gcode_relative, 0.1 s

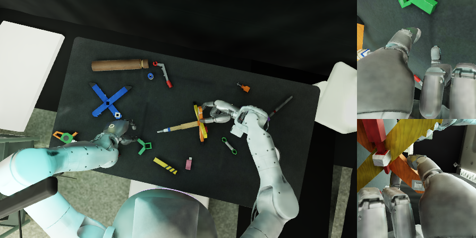R 452 -71 113, -54 82 -22, -69 -27 68, 24, tips -48 -80 198, -45 -112 198, -27 -79 96, -7 -82 91, 12 -87 82. L 342 202 59, -14 -39 -91, 84 45 -32, 31, tips -51 74 195, -50 114 195, -26 78 96, -7 82 92, 11 86 82. Camera 381 10 1287, 4 1 -100, 16 -99 0

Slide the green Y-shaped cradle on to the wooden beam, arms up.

T1 G91 G1 X0.0 Y0.0 Z0.0 A0.0 B0.0 C0.0 S0.0
T2 G91 G1 X0.4 Y-2.9 Z-1.4 A0.9 B-2.3 C-5.8 S34.2
